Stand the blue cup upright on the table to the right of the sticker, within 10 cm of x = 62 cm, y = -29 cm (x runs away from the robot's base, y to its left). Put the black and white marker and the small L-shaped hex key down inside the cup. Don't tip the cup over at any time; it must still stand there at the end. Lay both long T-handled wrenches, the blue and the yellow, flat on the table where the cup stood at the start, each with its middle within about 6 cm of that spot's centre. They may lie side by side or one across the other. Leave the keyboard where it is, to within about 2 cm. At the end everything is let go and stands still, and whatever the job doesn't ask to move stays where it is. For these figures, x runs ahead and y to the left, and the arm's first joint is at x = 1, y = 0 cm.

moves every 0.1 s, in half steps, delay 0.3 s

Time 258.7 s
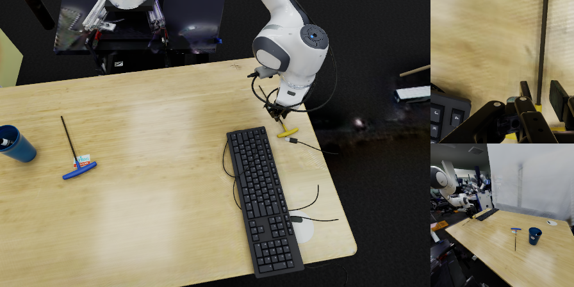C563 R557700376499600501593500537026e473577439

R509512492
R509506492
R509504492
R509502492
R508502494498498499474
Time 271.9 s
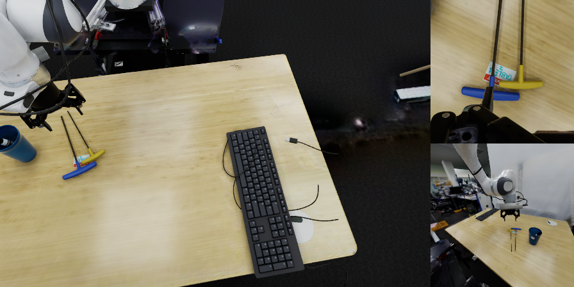C563 R396668352500600500582500557088e401530445

hold
hold
hold
hold
hold
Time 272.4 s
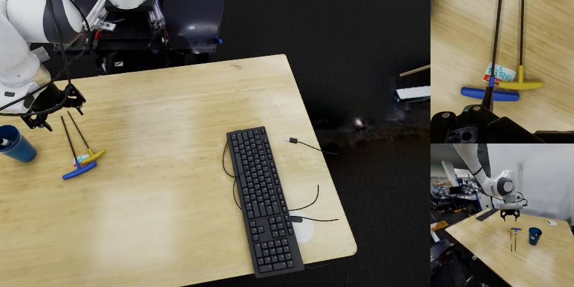C563 R396668352500600501582500557088e401530445

done
